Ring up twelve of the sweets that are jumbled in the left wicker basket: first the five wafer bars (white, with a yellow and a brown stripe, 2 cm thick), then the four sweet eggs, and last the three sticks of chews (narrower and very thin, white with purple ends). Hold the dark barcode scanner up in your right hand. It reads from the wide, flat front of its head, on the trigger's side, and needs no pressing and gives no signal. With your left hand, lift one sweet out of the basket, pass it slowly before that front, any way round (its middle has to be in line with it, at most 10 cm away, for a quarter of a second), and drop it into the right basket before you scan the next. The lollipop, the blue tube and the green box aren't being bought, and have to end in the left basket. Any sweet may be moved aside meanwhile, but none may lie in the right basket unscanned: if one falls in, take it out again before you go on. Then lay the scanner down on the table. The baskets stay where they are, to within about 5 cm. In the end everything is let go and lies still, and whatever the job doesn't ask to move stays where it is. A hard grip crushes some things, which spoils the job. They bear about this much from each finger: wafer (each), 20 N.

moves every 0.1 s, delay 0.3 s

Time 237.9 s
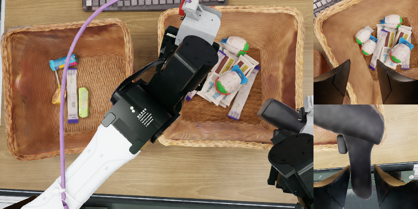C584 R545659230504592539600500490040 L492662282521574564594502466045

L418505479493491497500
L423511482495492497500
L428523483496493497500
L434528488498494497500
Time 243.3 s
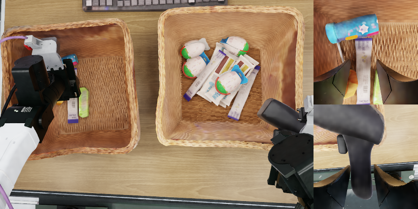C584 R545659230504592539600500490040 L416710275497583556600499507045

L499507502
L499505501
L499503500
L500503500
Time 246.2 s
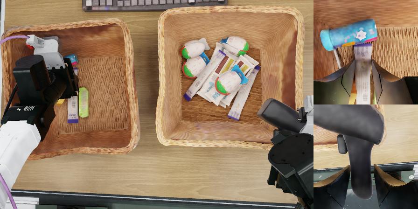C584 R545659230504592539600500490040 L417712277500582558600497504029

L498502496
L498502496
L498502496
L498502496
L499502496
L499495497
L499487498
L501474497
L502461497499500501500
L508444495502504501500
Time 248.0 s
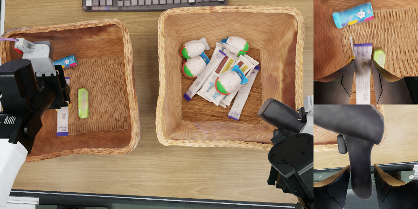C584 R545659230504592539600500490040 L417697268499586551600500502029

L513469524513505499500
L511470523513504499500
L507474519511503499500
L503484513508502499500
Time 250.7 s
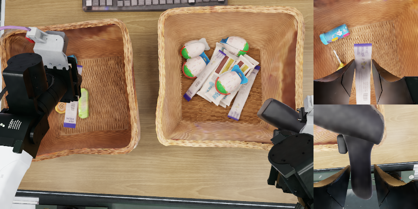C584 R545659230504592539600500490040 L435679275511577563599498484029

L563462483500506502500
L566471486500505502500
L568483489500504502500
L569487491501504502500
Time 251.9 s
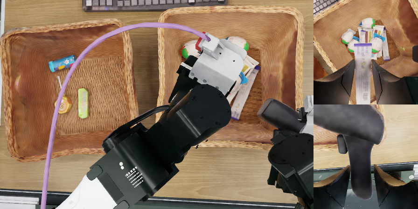C584 R545659230504592539600500490040 L517646267543561567585499447029

L503516514501496502500
L500514515502496500500
L499513516502496500500
L499513517502496500500
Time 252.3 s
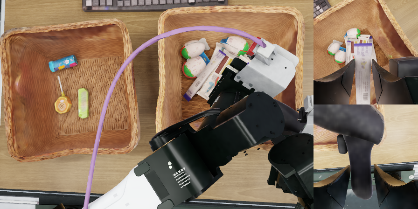C584 R545659230504592539600500490040 L525649268544561566583500445029

L498518517501496501500
L498523517500497502500
L498524516500497502500
L498524515500497502500
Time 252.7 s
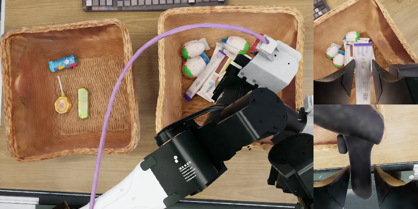C584 R545659230504592539600500490040 L527650270545559567584499446029

L500531519500498502500
L503539524499498503500
L495557532496498505500
L487572538493499507500
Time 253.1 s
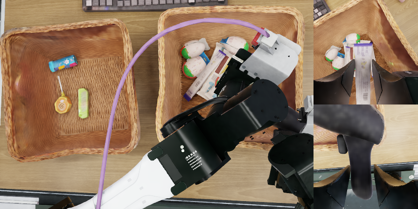C584 R545659230504592539600500490040 L529654274544558568585499447029

L478571536491499507500
L474564531491499506500
L478547521494500504500
L485533513496501503500
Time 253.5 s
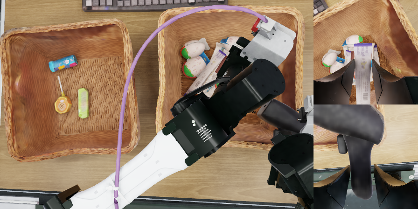C584 R545659230504592539600500490040 L527671282540564565585500448029

L492520506498502502517
L496513503499501501517
L495511502499500501514
L494512502
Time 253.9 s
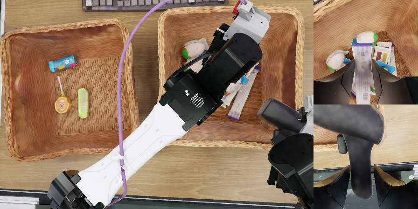C584 R545659230504592539600500490040 L522681288538569562586500448031

L493512502
L492513501
L492512501
L493510501
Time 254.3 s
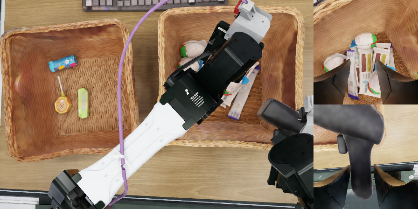C584 R545659230504592539600500490040 L523681288539569562585499448045

L497503501
hold
hold
hold
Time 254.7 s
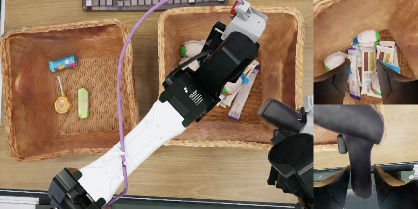C584 R545659230504592539600500490040 L521684288537570561586500448045

L494494497
L488488493501499500500
L471473485502496499500
L457450479504494498500
L445423477509491495500
L439406478512489492500
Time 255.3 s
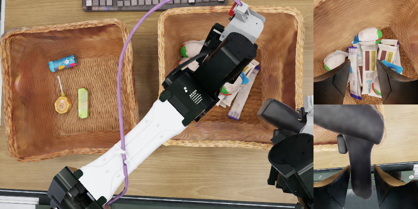C584 R545659230504592539600500490040 L518689286534574558585501448045

L432414475511489493500
L428432472508488495500
R495499491502495500490 L423452469505488498500
R490498483504489500490 L421464466502488500500
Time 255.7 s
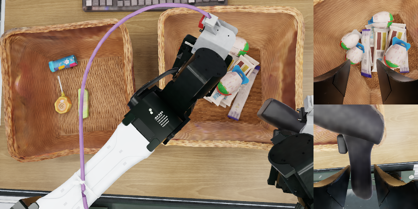C584 R545659230504592539600500490040 L502668279534567566588501453045

R478499463508475502490 L422468465501489500500
R469501447512465504490 L424468466502490500500
R464516445511458504490 L434472468502492500500
R462530454510458504490 L443479470501494500500
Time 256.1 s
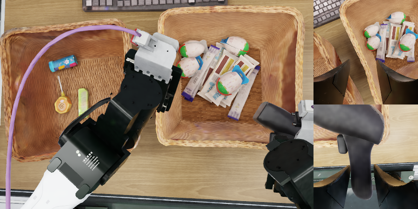C584 R540659223496591541600501506040 L476652271528561574594500465045

R463554475506463501490 L460488476499497501500
R460569490504466499490 L472496481497499501500
R460576500502470499490 L485502486496501502500
R457576502501470502490 L493505488496501502500
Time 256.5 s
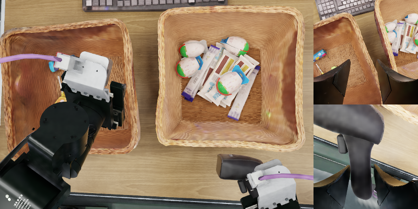C584 R530671206477589540588501548040 L459643266522556580596500473045

R461568504500476504490 L497504490497501501500
R466561504501481506490 L497502491
R472543505502488509490 L498501491
R476532506502492510490 L498501491
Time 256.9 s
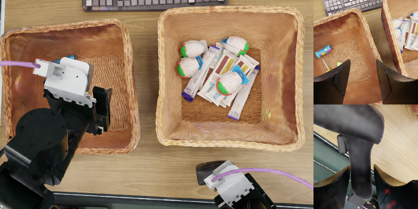C584 R525694205477592532575496566040 L457644264522558579596500473045

R480521506502495509490 L498500492
R483516505502497508490 L499499495
R487515503501498506490 L500499498
R491515501500498504490
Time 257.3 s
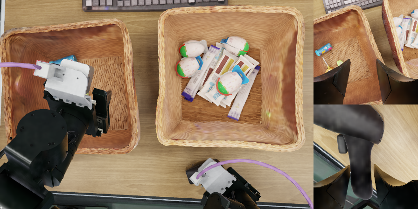C584 R521707206471591530569498573040 L456644263522559578596500473045

R493511501500498503490
R494507500500498503490
R496504499500498502490
R498504499
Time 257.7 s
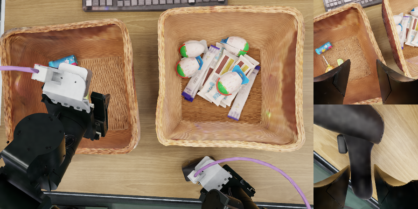C584 R519710207469590531568499573040 L456644262522559578596500473045

R498504498
R498504499
R499503498
R500503498
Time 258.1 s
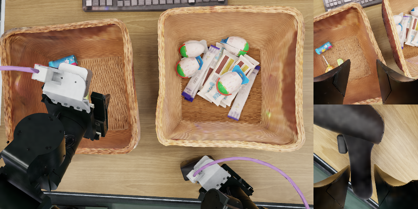C584 R519711207468589531568499573040 L456644262522559578596500473045

R501502498
R501502498
R502502498
R502502498
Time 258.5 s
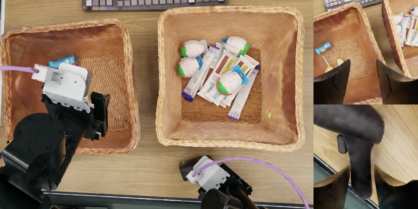C584 R518711207466589531567500574040 L456644262522559578596500473045

R503502499
R503502499
R503502499
R503502499
R503501499
R503501499
R503501499
R503501499
R502501499
R502501499
R502501499
R502501499
R502501499
R502501499499500499525
R502501499499500499525
R502501499499500499524
hold
R497497503
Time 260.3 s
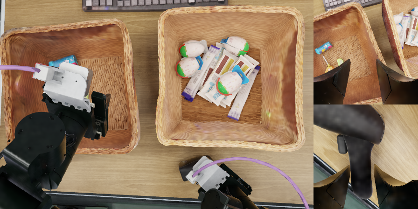C584 R519712206467590529567500574062 L456644262522559578596500473045

R496497503
R496497503
R496489502
R496480502
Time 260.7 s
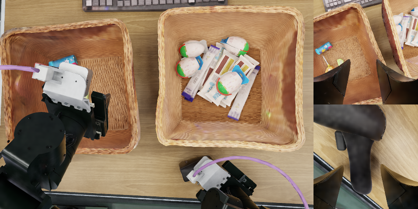C584 R519712206468590529567500574063 L456644262522559578596500473045

R496461502
R494443503502500504500
R495430504503500506500
R502430501504500505500
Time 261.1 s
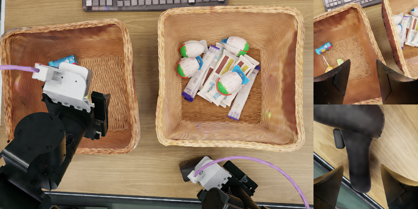C584 R520708206469590529567500574063 L456644262522559578596500473045

R513441498504500504500
R519449497506500503500
R519463499506500503500
R516470501506500503500
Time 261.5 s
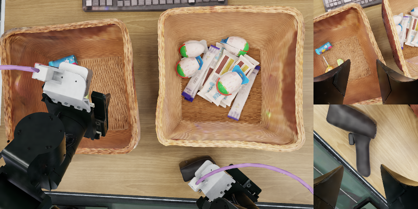C584 R518689208461586533567503574063 L456644262522559578596500473045

R509480503505500502500
R504486503504500501500
R500488504504501501500
R498488505504501501500
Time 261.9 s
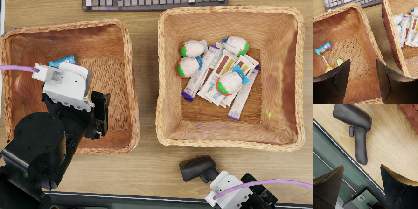C584 R523682206458584535567503574063 L456644262522559578596500473045

R497488506504501502500
R497487506504501502500
R497489505504501502500
R498492503
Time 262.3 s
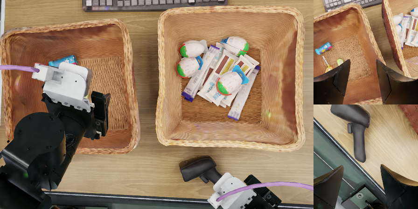C584 R524681206459584536567502574063 L456644262522559578596500473045

R499497501
hold
hold
hold
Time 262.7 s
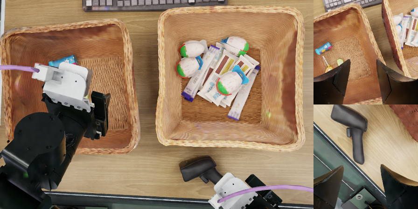C584 R523679208458582539568500573063 L456644262522559578596500473045

hold
hold
hold
hold
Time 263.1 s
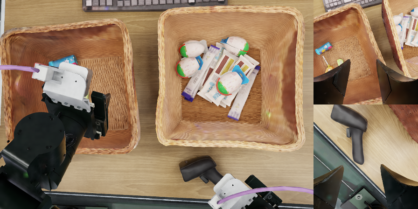C584 R523679208458582539568500574063 L456644262522559578596500473045

hold
hold
hold
hold
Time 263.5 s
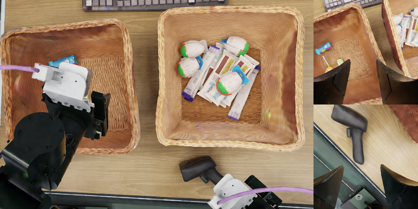C584 R523679207458582539568500574063 L456644262522559578596500473045

hold
hold
hold
hold
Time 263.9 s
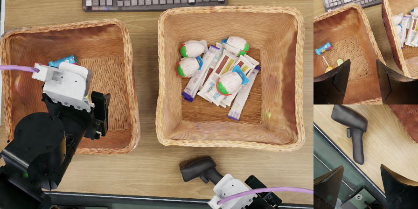C584 R523679207458582539568500574063 L456644262522559578596500473045

done
